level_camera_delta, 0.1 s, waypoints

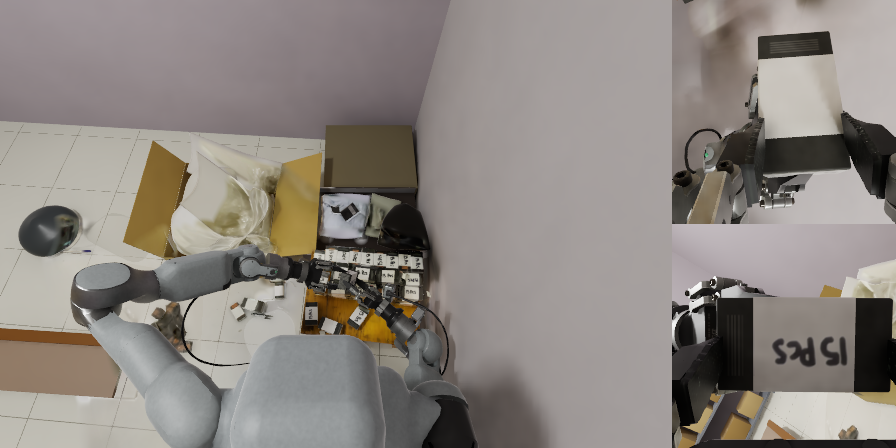R 27 1080 319, -75 2 66, 36 85 38, 87. L 13 1064 314, 92 39 -6, 27 -49 83, 43. Camera 1469, -1 90 43, 100 1 0

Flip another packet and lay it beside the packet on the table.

R498499499500499501483 L500500500500499501535
